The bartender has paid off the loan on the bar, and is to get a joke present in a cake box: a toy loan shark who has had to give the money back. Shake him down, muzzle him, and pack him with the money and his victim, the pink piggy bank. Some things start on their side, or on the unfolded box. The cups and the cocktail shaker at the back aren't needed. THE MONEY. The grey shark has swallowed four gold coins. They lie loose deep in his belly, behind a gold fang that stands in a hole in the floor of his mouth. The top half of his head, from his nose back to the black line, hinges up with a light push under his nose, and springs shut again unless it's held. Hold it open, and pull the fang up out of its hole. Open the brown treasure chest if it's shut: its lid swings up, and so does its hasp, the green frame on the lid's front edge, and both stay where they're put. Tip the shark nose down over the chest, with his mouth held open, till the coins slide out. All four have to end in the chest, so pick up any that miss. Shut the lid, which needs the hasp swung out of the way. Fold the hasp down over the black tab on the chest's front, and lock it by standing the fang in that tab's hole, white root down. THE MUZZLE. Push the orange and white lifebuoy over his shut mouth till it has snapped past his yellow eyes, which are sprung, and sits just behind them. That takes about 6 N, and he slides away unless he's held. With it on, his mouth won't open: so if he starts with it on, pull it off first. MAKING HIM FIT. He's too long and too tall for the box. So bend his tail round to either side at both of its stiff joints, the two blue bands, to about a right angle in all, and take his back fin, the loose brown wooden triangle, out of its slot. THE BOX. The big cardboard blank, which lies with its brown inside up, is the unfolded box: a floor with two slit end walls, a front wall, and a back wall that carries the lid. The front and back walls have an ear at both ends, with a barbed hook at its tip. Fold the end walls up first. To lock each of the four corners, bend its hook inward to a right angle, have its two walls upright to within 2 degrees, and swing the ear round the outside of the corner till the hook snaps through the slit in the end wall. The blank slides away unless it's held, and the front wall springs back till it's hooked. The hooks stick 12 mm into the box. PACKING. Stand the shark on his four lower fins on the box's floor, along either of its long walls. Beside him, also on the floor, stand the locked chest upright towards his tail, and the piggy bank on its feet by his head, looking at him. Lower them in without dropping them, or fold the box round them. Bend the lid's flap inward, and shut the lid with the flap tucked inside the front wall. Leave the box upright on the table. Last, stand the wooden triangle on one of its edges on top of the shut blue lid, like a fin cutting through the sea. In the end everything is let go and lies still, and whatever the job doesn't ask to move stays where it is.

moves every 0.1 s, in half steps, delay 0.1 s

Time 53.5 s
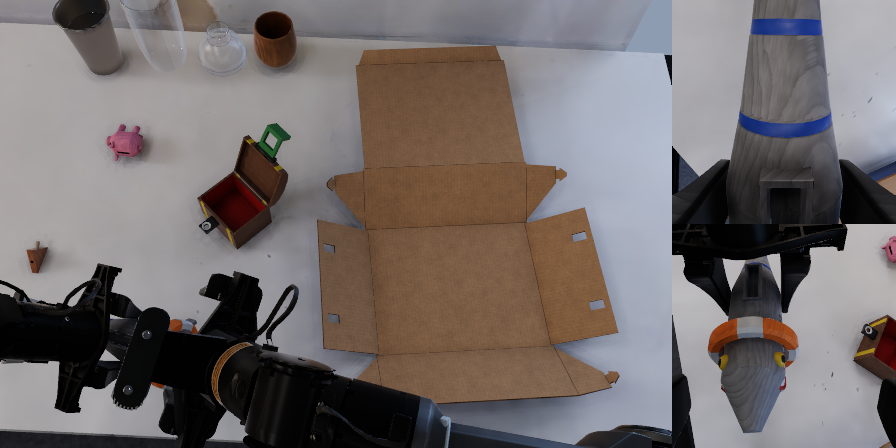C564 R463657289452578540528471591099 L441687299546588516523471593053

R493536486500496490500
R495534488500496490500
R495530488500496492500
R495528488500496494500
R495526488500494494500
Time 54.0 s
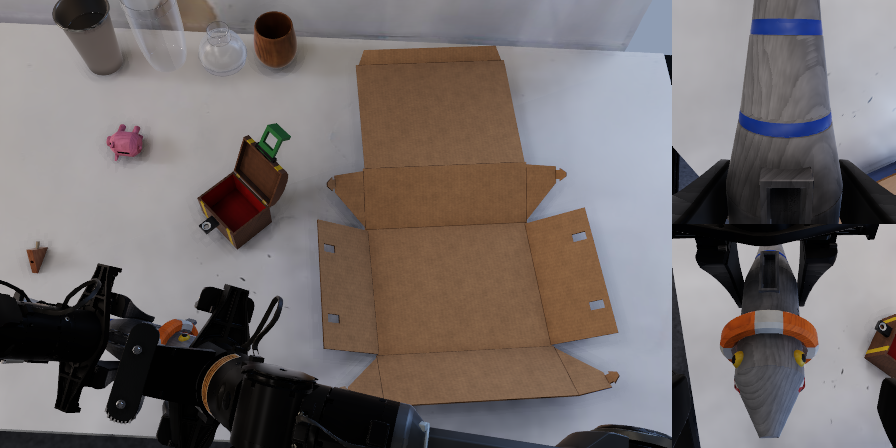C564 R461661288455580538526470592099 L441687299546588516523471593053

R495528488500494494500
R495528488500496494500
R498524490500496494500
R500518490500496496500
R502514492
